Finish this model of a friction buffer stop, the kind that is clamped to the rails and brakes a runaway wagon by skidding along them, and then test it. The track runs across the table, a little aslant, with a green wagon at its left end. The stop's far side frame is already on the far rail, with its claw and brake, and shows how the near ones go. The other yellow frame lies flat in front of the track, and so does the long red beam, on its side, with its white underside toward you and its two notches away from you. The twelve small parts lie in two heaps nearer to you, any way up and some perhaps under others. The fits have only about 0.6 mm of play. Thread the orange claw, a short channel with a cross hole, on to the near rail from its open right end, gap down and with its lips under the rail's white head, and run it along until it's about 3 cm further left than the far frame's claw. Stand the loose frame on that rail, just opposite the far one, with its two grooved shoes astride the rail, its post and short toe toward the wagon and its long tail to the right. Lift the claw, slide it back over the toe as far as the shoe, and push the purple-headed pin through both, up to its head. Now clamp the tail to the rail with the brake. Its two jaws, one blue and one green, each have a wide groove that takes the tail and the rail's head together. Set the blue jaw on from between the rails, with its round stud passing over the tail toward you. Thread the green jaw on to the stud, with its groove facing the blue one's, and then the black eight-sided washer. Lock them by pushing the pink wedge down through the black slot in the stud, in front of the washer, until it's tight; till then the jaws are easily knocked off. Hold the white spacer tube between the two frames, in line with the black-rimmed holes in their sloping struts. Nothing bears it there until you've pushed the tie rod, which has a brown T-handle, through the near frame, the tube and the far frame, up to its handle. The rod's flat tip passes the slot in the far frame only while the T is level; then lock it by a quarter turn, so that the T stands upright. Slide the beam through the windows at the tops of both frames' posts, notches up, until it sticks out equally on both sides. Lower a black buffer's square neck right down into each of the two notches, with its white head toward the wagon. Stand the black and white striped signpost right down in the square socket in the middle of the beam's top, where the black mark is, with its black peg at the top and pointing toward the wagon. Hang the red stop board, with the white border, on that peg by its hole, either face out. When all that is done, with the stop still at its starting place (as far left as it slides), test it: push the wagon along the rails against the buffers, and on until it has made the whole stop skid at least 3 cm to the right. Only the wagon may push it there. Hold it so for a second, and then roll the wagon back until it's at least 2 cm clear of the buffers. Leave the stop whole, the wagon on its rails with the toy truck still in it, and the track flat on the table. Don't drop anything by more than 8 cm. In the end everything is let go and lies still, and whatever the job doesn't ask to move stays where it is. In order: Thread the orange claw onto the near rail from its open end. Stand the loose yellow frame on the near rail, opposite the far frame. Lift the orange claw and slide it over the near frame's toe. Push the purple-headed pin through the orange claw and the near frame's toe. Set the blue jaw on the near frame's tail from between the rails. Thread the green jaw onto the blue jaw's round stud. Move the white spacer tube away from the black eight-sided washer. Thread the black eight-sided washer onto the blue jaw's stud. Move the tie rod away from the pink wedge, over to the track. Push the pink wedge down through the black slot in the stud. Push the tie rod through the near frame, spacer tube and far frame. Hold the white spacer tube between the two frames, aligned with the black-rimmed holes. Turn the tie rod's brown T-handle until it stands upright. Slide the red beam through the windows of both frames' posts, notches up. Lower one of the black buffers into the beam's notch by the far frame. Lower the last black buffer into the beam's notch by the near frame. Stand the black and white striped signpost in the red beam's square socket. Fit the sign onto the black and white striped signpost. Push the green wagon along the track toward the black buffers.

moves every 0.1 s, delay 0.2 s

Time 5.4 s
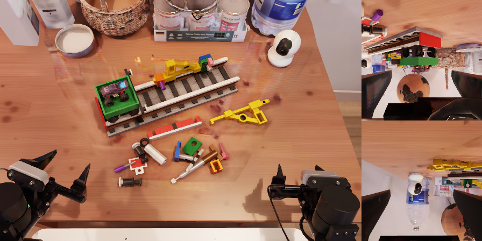C564 R577670305507551586400504506087 L440669309533538586407498537087

R513487497495506503500
R513486498497507503500
R508490498497505502500
R503496499498502502500 L505498500497499498500
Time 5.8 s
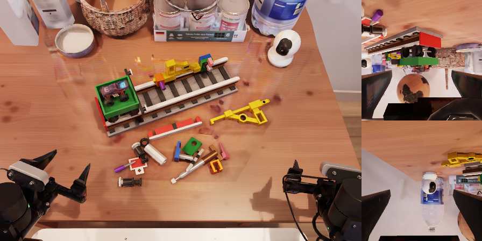C564 R583663304515555582401501517087 L440669309533538586407498537087

R501498499 L510496499494499496500
L516495499489496493500
L520498500484494491500
L524502500482491491500
